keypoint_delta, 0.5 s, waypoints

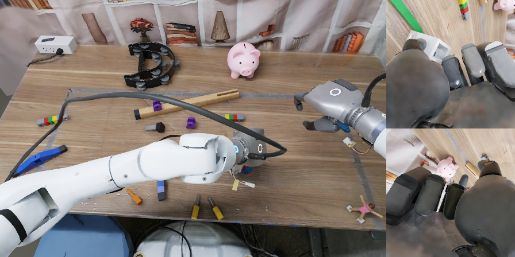R 281 548 384, 4 94 35, 23 33 -91, 28, tips -37 -146 233, -36 -182 233, -9 -140 134, 11 -142 126, 27 -153 114. L 124 655 322, -23 87 44, 89 1 45, 31, tips -40 149 227, -40 189 228, -13 148 138, 9 151 137, 24 157 119. Camera 786, 0 85 53, 100 0 0

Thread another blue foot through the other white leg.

R500500500499499504501502496t500499500i500500500l500500500 L501497499475498488529499515t500500500
